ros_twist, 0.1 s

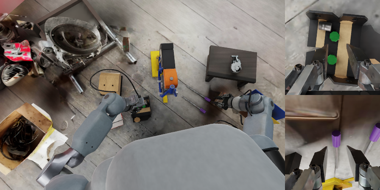R 258 -436 57, 36 33 -87, -67 74 0, 30. L 315 -1 70, 5 -42 -91, -100 -8 -2, 28. Camera 102 32 1203, 24 -5 -97, -22 -98 0

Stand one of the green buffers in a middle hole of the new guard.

right_twist: {linear: {x: 0.000, y: 0.000, z: 0.000}, angular: {x: 0.00, y: 0.00, z: 0.00}}
right_gripper: {position: 0.031}
left_twist: {linear: {x: 0.018, y: -0.008, z: 0.009}, angular: {x: -0.01, y: 0.00, z: 0.03}}
left_gripper: {position: 0.029}
